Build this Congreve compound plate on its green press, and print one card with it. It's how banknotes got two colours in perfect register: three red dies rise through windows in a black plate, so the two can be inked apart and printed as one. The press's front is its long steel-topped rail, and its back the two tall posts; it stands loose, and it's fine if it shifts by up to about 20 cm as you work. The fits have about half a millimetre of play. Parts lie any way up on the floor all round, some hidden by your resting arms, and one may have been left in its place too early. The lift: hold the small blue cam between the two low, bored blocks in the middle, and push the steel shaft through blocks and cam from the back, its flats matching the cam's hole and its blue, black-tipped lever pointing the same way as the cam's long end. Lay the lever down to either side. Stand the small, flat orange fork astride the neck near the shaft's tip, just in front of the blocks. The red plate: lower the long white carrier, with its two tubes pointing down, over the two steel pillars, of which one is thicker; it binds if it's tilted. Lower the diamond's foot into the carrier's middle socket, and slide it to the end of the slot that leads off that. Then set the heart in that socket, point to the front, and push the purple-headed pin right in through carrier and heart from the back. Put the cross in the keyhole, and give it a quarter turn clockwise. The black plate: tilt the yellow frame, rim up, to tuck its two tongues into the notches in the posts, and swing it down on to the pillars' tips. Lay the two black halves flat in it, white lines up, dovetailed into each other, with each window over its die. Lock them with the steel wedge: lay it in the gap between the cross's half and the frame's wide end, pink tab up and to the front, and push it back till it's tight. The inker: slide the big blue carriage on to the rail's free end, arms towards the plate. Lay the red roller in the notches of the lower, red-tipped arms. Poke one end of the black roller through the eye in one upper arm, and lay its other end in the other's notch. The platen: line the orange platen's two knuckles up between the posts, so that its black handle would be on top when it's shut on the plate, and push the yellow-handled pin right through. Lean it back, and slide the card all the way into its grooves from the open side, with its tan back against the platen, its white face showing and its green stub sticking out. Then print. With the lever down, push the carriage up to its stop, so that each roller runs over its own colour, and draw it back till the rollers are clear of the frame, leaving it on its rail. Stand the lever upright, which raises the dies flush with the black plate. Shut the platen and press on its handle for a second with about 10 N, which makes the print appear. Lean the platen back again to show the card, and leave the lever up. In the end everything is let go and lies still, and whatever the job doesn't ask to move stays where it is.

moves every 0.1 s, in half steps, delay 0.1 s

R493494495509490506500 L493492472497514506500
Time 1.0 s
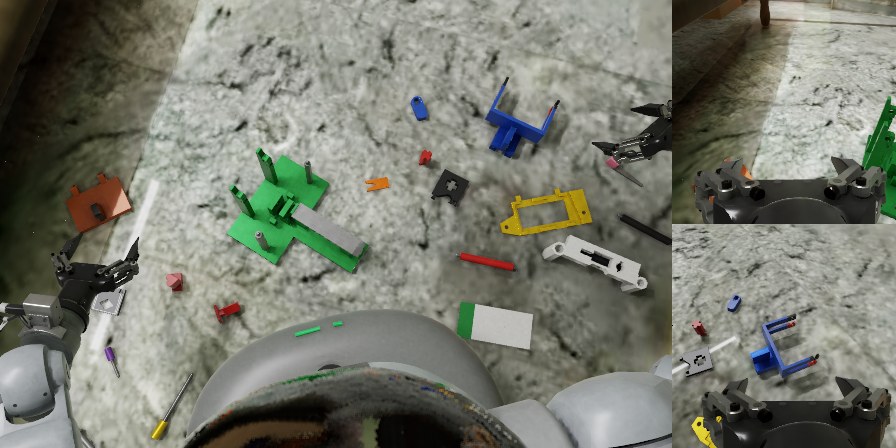C576 R622758361463580547576497565097e611702244 L402760311508559581600499490097e426700165

R484488489520480512500 L484484444495530513500
R492496486512488510500e520486479 L478486457496520511500
R475514493510490512500e517488483 L479498457494520509500
R455526500515484515500 L480502443492528513500
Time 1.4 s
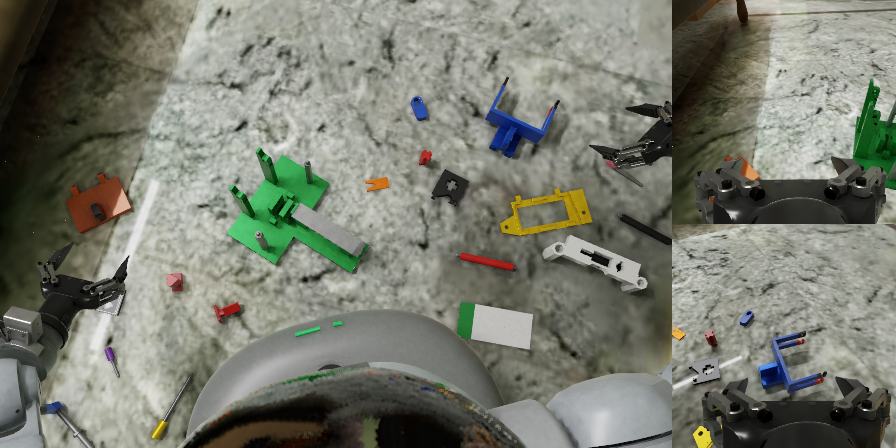C576 R619756360452572551569495572097e612701242 L400757304517561577597505476097e418694161

R462528497510490512500 L470502454493518513500
R457534500506496513500e496504499 L477504461494516509500
R445532510509494516500e495504503 L480508454492520509500
R438550503509494518500 L467508447492522513500
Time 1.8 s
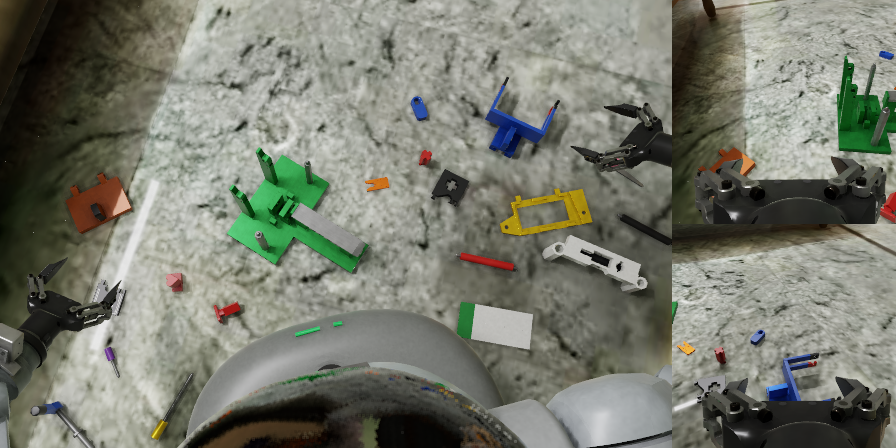C576 R610760362442562554565494576097e611702242 L397757295523566572591510461097e410686158

R437548509507498518484 L471510448490522512489
R435548510503502517484 L469512447489520514489
R435544512503502517488e475516512 L469512449491520515492
R458530506502502511500e493504505 L482508466495512507500
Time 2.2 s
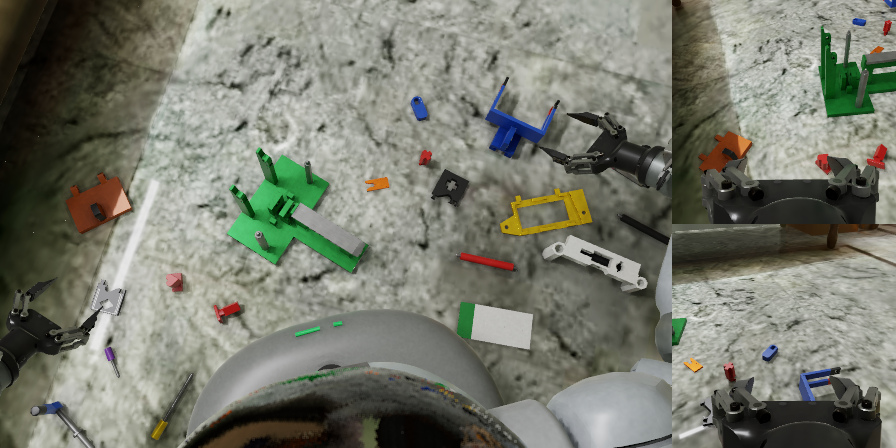C576 R599768364435552556564498576083e606705244 L392759284528572563583515446088e403678156

R460534505499502506487 L480508468492512509488
R451538511499506508487 L478512457490516512488
R435546512498508512491 L468512451489518514491
R454532506499504508500 L482508468493512507500
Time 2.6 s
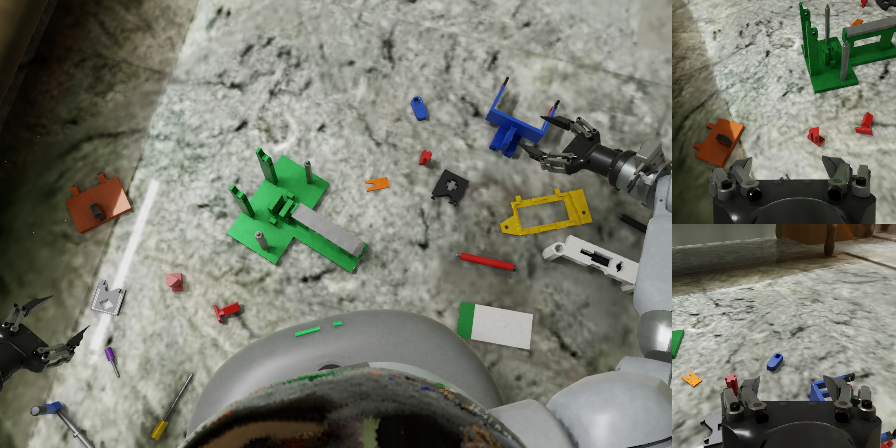C576 R590775366434548558567502574071e602708245 L388761277529578556575518437077e400672155

R458530508497506506487 L480510468492512509488
R454536516497510506487 L476514457490516512489
R434546514495510507491 L469516449487518514492
R454530508497506506500 L479510470492510509500
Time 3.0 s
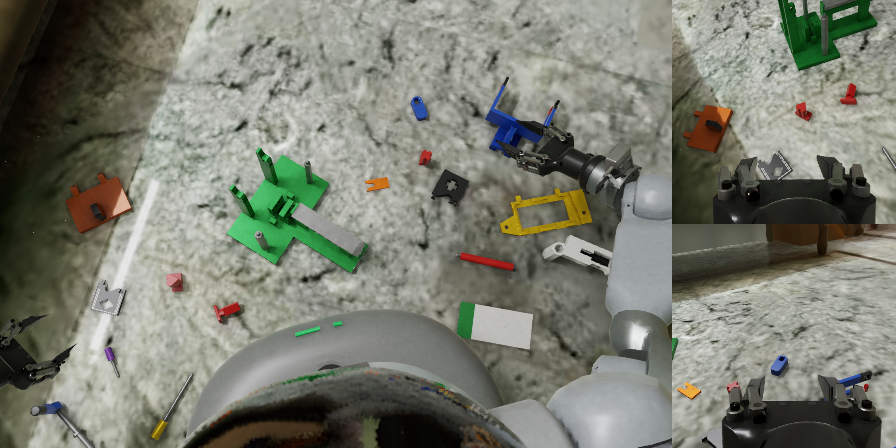C576 R581782369436546561571506570059e596711245 L383764269528583548567519428066e396667155

R457528510495508503487 L479510470492510511488
R454538518494514501487 L476516457487514514489
R434544518494516501491 L472516452485516515492
R451526509498508502500 L483510470492510509500
